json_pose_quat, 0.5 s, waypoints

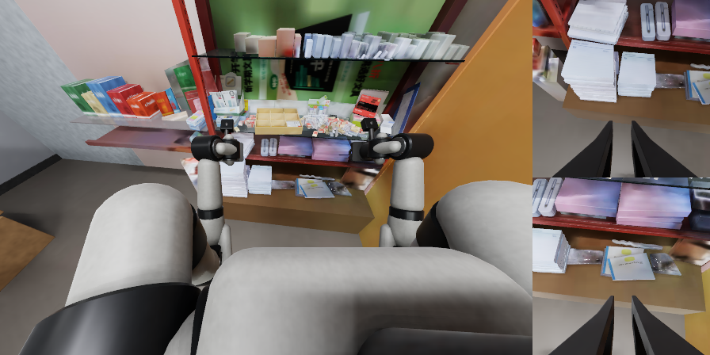R 548 -287 146, 76 0 -65, 0 -100 1, 15. L 549 191 144, 77 0 -64, 0 -100 0, 15. Base. Camera 63 60 512, 69 0 -72, 0 -100 0
{"right": {"position": [0.548, -0.287, 0.146], "rotation": [0.003, 0.907, 0.000, 0.421], "gripper": 0.015}, "left": {"position": [0.549, 0.191, 0.144], "rotation": [0.000, 0.906, -0.001, 0.424], "gripper": 0.015}, "base": [0.000, 0.000, 0.000]}

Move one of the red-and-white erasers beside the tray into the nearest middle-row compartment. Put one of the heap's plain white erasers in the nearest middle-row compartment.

{"right": {"position": [0.549, -0.286, 0.147], "rotation": [0.002, 0.907, 0.002, 0.421], "gripper": 0.016}, "left": {"position": [0.549, 0.192, 0.144], "rotation": [0.005, 0.904, -0.003, 0.427], "gripper": 0.016}, "base": [0.024, 0.005, -0.009]}
